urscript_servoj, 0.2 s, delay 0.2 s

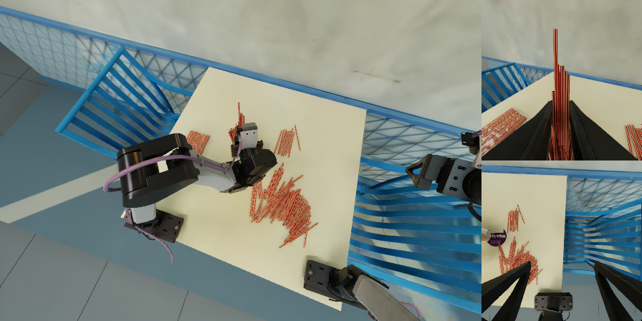R joints -12 75 91 -80 -5 -11, 275 -356 317, 46 -1 -89, 0 -100 1, 90. L joints -52 115 49 44 -79 -19, 366 106 153, 89 46 -7, 46 -89 -3, 22. Camera 40 12 699, 36 11 -93, 29 -96 0
servoj([-0.2149, 1.3050, 1.5938, -1.3878, -0.0909, -0.1971]) # right
rq_move(0) # right
servoj([-0.9125, 2.0058, 0.8606, 0.7639, -1.3807, -0.3387]) # left
rq_move(193) # left

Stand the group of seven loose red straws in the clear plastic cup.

servoj([-0.9188, 2.0125, 0.8449, 0.8094, -1.3933, -0.3336]) # left
rq_move(201) # left
